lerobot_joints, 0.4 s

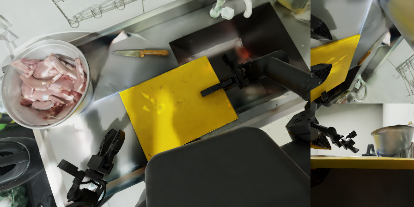R joints -9 -54 40 -70 -67 49 85, 226 -223 11, -1 100 0, 0 0 -100, 28. L joints 62 21 19 -133 52 24 -37, 213 174 68, 65 -70 -30, -34 -62 70, 46. Camera 159 34 780, 14 -6 -99, -39 -92 0
{"right_j1.pos": -8.8, "right_j2.pos": -54.4, "right_j3.pos": 40.1, "right_j4.pos": -69.5, "right_j5.pos": -67.2, "right_j6.pos": 49.4, "right_j7.pos": 85.4, "right_grip.pos": 27, "left_j1.pos": 61.5, "left_j2.pos": 21.3, "left_j3.pos": 19.2, "left_j4.pos": -133.1, "left_j5.pos": 51.7, "left_j6.pos": 23.6, "left_j7.pos": -36.6, "left_grip.pos": 43}

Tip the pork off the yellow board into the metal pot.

{"right_j1.pos": -7.6, "right_j2.pos": -56.5, "right_j3.pos": 39.4, "right_j4.pos": -68.1, "right_j5.pos": -67.6, "right_j6.pos": 48.8, "right_j7.pos": 85.4, "right_grip.pos": 27, "left_j1.pos": 61.5, "left_j2.pos": 21.3, "left_j3.pos": 19.2, "left_j4.pos": -133.1, "left_j5.pos": 51.7, "left_j6.pos": 23.6, "left_j7.pos": -36.6, "left_grip.pos": 42}
